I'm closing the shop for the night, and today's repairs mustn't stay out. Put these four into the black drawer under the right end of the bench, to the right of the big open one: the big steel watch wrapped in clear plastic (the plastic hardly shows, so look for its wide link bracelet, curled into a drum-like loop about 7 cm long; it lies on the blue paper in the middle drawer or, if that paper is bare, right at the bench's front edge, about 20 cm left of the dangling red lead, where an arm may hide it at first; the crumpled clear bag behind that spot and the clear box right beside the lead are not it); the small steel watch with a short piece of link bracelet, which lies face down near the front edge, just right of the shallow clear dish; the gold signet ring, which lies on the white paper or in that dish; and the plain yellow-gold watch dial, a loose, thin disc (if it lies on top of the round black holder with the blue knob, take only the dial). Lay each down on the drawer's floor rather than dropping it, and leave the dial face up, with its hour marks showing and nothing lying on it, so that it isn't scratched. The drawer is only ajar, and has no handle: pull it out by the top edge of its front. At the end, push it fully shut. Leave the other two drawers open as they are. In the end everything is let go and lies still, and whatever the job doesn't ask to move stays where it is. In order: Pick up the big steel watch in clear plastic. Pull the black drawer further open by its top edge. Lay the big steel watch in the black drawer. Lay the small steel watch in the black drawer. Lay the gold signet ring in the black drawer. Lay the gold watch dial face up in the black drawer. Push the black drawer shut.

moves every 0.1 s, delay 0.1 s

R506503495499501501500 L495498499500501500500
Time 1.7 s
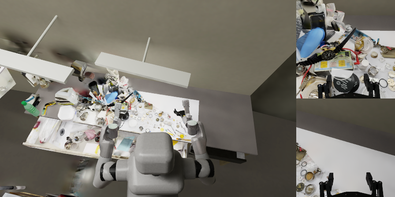C560 R564801401487558580599499517070e594792278 L451806397509558581599501488070e427796273

R512506490 L490496498500503501500
R524512479497502501500 L476494498498504502500
R534517470495503501500 L466493498497505501500
R544520462494505500500e526478456 L451494501494505502500e447467504
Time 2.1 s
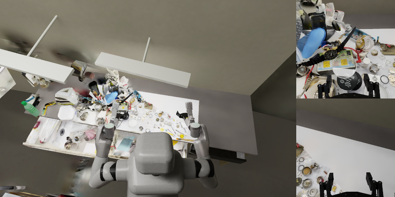C560 R571804395488560579599501515070e597790271 L446804396514559579598501483070e420792273

R549522456493505500500e527471452 L443497503492506503500e440455506
R552523452491505498500 L436499506491505505500
R550523451491506498500 L437502506490504504500
R548522451491507498500 L438504506489503503500
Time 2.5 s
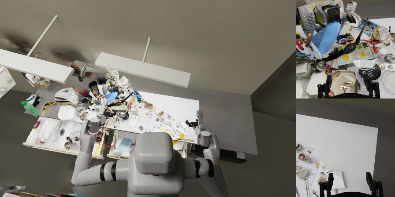C560 R589811378493567574600503507070e604780253 L426804397519569570596500473070e400776277

R547523449491507499500e507462457 L439506505489502503500e465444516
R547522449491506499500e505460459 L439507503489501504500e473447518
R548523447490506498500 L437508501488500505500
R548524448491506498500 L442506500489500504500
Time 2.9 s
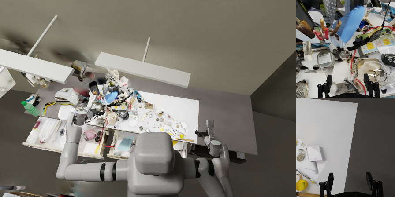C560 R607819359499574567600503498070e605766236 L403808399519580557595499469070e388758284

R547524448492506499500 L444505500490499503500
R548525447492506499500 L446506499490499503500
R548526448492507499500 L448507499490498503500
R545526450492506499500 L456509499491498502500
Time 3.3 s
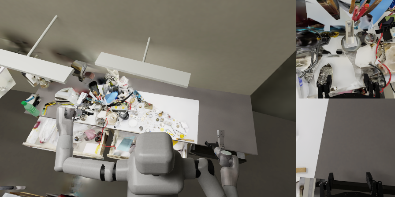C560 R625828339505580560600501490070e603755226 L380812398514589543595499469070e387750293

R543525453493505499500 L463512499493498502500
R537522461494505500500 L475516499494497502500
R530519468495504500500 L485519499494497502500
R519514483496503500500 L495517501497499501500
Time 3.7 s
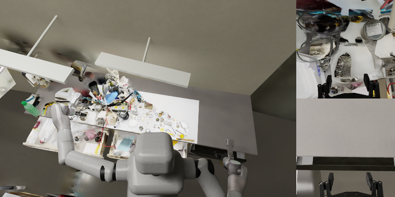C560 R640837322509585552599500483070e602749223 L366818397510594533596500472070e389750302

R511511493497502500500 L500513502
R504506501e499508503 L501507500
R500503501e497506501 L501504499
hold
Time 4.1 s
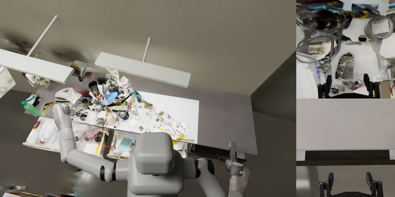C560 R644840319510587549598500481070e603749224 L366822397509594532596500473070e391751305

hold
hold
R501506503 L500507499497502501500
R501513506 L499514498495503501500
R503525514 L500518500494504501500
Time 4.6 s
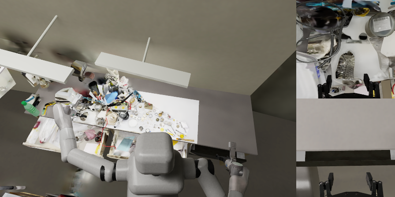C560 R644842319510587549598500481070e603751225 L365825396508595529596500471070e392751307

R505535520 L499519500493504502500
R505539523 L501518503495503501500
R505538524 L502517504
R504532522 L501514503
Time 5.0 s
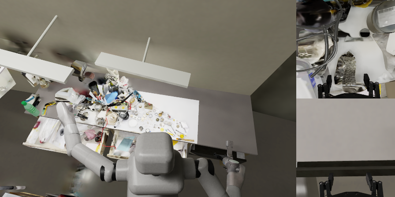C560 R646856326510587549598500481070e607759232 L365832397508597521594500466070e396752315

R503526520 L500510502
R503517514 L500504501500499500460
R502511510 L500500501500500500460
R501506502 L500500500500500500460
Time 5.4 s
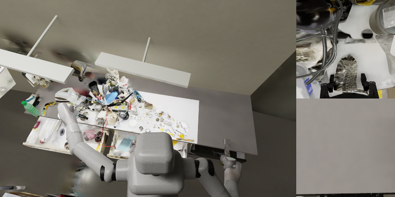C560 R647866332509587549598500481070e609766240 L366836397508597521594500466051e399753317

R499502495 L499500500500500500460
R499500488 L499499500500500501460
R498500484 L500499500500500501460e497495499
R497501475 L500500500500500500460
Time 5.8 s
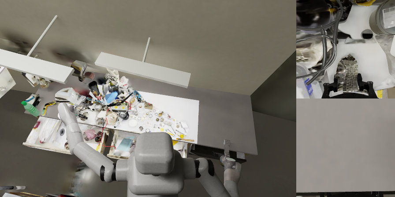C560 R647866331510586550598500481070e609766239 L366836397508597521594500467041e399753317

R495504463 L497500498
R493506447497501501500
R491507436496501501500
R490507431496501500500
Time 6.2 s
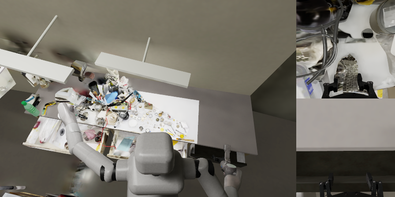C560 R645865320510585552598500482070e605761232 L365836397507597521594500466041e398752317

R490507430496501500500
R491507438496501501500
R492507446496501501500
R495506460497501501500
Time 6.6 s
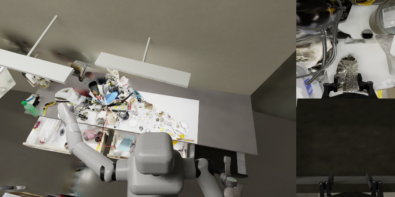C560 R641865300510585552598500482070e598753223 L366836397508597521594500466041e398752317

R496505470497501501500
R498505480497501500500
R499504487
R499504491
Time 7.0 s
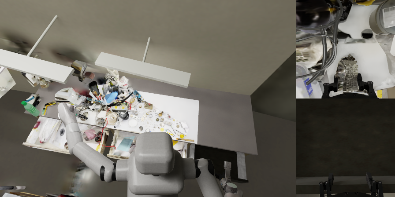C560 R639866292510585551598500481070e596750220 L365836397508597521594500466041e398752317

R499504491
R499504491
R499504491
R499504491
R499504491
R499496494 L500491501
R500487497 L500482501
R489479508501496506500 L507469493502500495490
R477474519504491510500 L514462485504500491490
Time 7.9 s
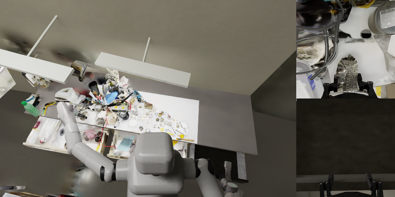C560 R638863292508586550598502482070e596748220 L366831397509597521594498467041e396750314

R463472528506488513500 L524457477505502488490
R453472533507486515500e504498501 L536455475504504485490
R449471535507485515500e505503504 L548459479504506483490
R450470537508486515500 L555465485505507482490
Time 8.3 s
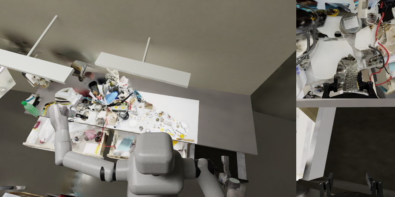C560 R622852304481580557597523500070e599745220 L378813389529592526591482464041e387745299

R449470536508484516500 L562475490505509482490
R449470535509483517500 L564481494505510481490e497493489
R449469534509483517500e517515518 L567488496505511481490e499497495
R449469534509482516500e517519521 L565493497505510482490
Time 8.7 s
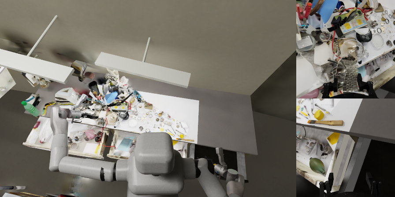C560 R601840318451565558587543525070e605748225 L404802385557577527577460451041e384742292

R449468535509482516500 L569496496506510481490
R450467535509482516500 L570499494506510481490
R451466535509482516500 L571500491506510482490
R451466535509482515500 L571501490507510482490
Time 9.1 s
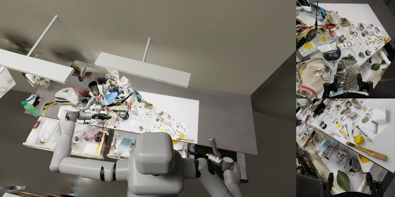C560 R580826332424543549565557551070e613756235 L432799383579556524557447438041e385745291

R451465535509483514500 L571500487507510482490
R451464535509484514500e518520550 L571500484507509482490
R452464535509484513500e515519554 L571497481507508483490
R453465533509484511500 L571497479507508483490
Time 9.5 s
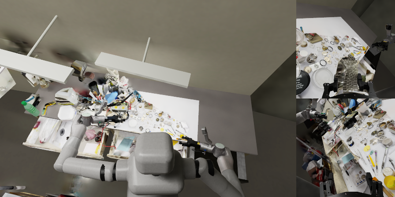C560 R560813345408520533538561570070e619765252 L460799378593532518535443426041e387753292

R452463535509485511500 L571494478508507484490
R451462536508486511500 L570494477507506484490
R451463535508488509500e491519559 L568493479506506485490
R452464534508489508500e488514560 L567493482506505486490
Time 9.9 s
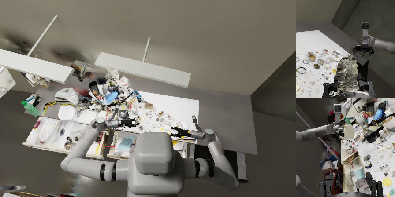C560 R541800358401503514513557581070e618775273 L487797369599510512515446417041e392763293

R460471527507489506500 L558492489505503489490
R466476522506490505500 L549493493504503491490e525531506
R474486512504495503500 L533495498502502495490e520523504
R480492505e498498514 L522496501500500497490
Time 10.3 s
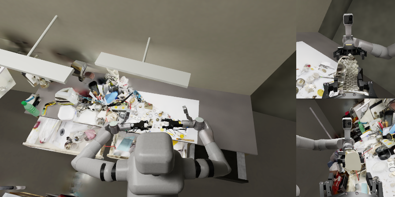C560 R526790367400495500497551586070e614780291 L509795364600496507505450414041e401774296

R489499500e504495506 L510498502
R497500499 L504498499
L501499499
hold
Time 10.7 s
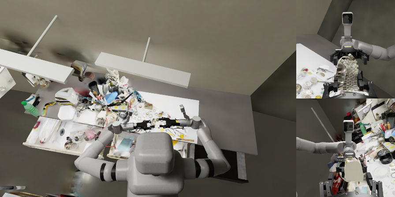C560 R522789368400494499496550587070e613780295 L512794365600495508504450414041e403777297

hold
L501499499
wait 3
R491500500
R482499499
R476498498
R474498498
R479498498e497501507
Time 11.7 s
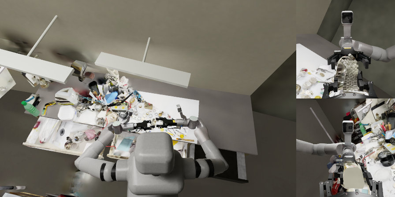C560 R515789368400494500497550587070e611781296 L512794365600495508504450414041e404778297

R485498498e500498507
R494499499500500499460
R498499500500500500460
R500500500500500500460
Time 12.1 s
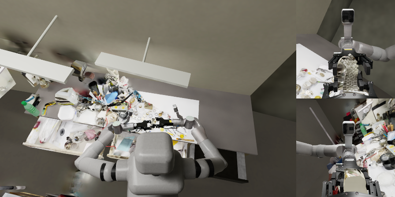C560 R510788368400494500497550587049e610781297 L513794364600494507503450414041e404778296

R500500498500499500460 L499501503
R499499497500499501466 L499502503
R499499497500499501466 L499502503
R499499497499499501466 L498502503
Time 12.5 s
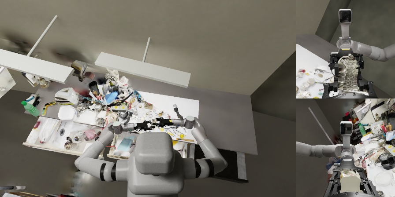C560 R511788369400495501498550587035e610781297 L513793364600494507503450413041e404778296

R499499497 L498502503
R499499497 L499502503
R499499497 L499502503
R499499497 L498502503
R499499497 L498502503
R499499497 L498502503
R499499497 L499502503
R499499497 L499502503
R499499497 L498502503500499500523
R499499497 L498502503500499500523
R499499497 L499502503500499500520
L500501500500500500506
hold
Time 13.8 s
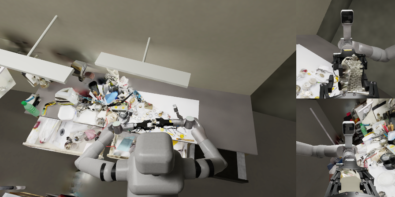C560 R510788368400494500497550586034e610781297 L513794365600494508504450413063e404778296

hold
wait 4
R509501501 L491501499
R517501501 L483501498
R533508496500498492490 L464502500501498502500
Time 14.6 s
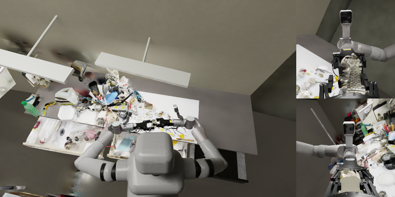C560 R512788368400493499496550586034e612780297 L511794364600493507503450413064e402776296

R543515490500496485490 L451502500502497504500
R551522481501495480490 L438501503503495507500
R553528472500495478490e542454488 L433499506504493509500
R554532467499495478490e539449486 L430498509505491511500
